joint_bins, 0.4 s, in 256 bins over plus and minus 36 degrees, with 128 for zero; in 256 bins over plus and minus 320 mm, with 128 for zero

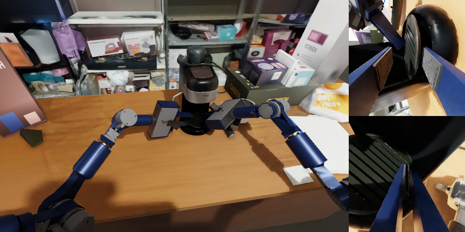R joints -53 68 66 -85 46 60 -27, 706 -177 41, 65 46 -61, 67 -73 17, 2. L joints -122 -114 113 -67 -34 50 134, 667 -90 56, 41 -83 -38, -17 34 -92, 41. Torso joints 548. Base. Head -2 42. Camera 118 -2 557, 75 -4 -66, -5 -100 0

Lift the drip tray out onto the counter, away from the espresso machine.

128 128 128 128 128 128 128 7 125 127 128 135 127 125 130 117 128 128 128 128 128 128
